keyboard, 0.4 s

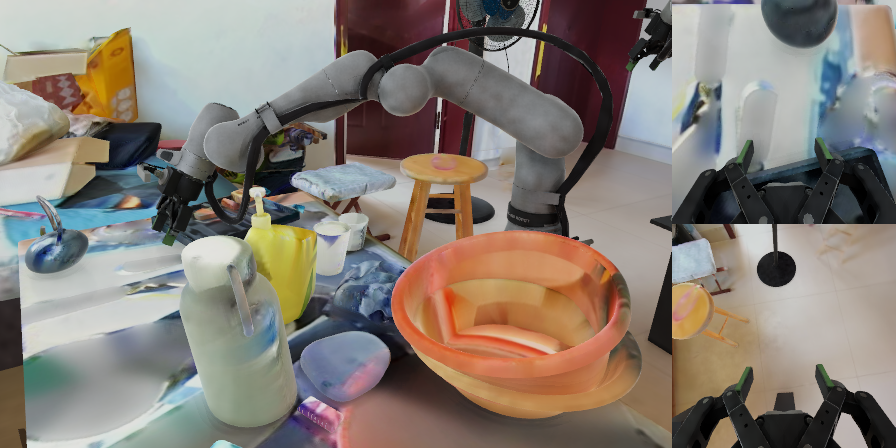R 957 208 1756, -18 88 45, 94 1 34, 91. L -414 528 1166, -44 85 -28, -53 0 85, 91. Camera 564, 0 39 92, 100 0 0

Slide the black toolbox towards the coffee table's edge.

L> d17 r1 w16 i1 e1 l1
